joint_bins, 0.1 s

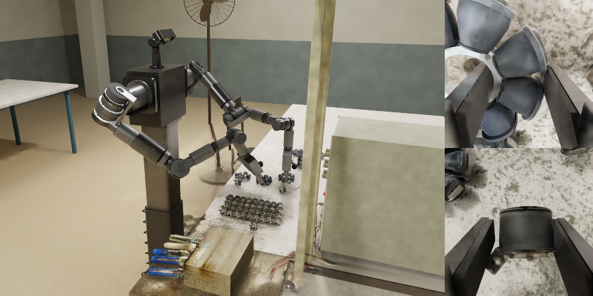R joints 142 -105 -130 -63 22 80 5, 504 82 48, 38 33 -86, 65 -76 0, 32. L joints -139 -104 130 -44 -22 91 -46, 619 181 27, 0 -1 -100, 14 -99 1, 29. Camera 940 -1680 874, -32 88 -34, 94 34 0

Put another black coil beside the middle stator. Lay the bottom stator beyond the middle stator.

127 126 126 134 127 122 128 38 126 129 137 134 120 122 126 57
